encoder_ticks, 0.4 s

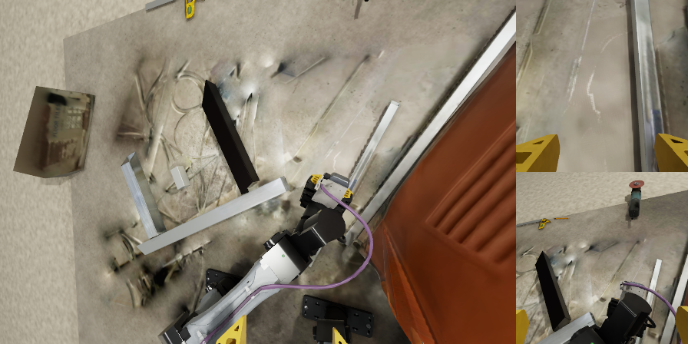R joints 16 68 111 -70 7 15, 267 -126 468, 89 12 -44, 4 -98 -18, 93. L joints -44 113 79 -15 -16 -16, 400 -143 95, 64 -23 -73, -36 -93 -3, 56. Camera 457 -170 696, -6 36 -93, 5 -93 -36
2228,2822,3312,1256,2130,2220,93,1550,3338,2949,1874,1863,1864,56

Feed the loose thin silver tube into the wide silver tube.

2228,2822,3312,1256,2130,2220,93,1482,3366,2915,1990,1809,1836,58
